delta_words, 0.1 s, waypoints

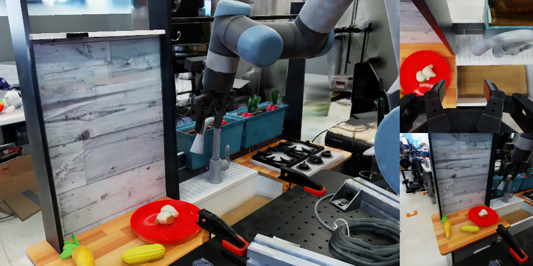R 23 262 855, -17 97 18, 72 0 70, 56. Camera 494, 0 31 95, 100 0 0

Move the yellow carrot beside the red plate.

R left 92 down 43 near 59 ccw 1 close 1
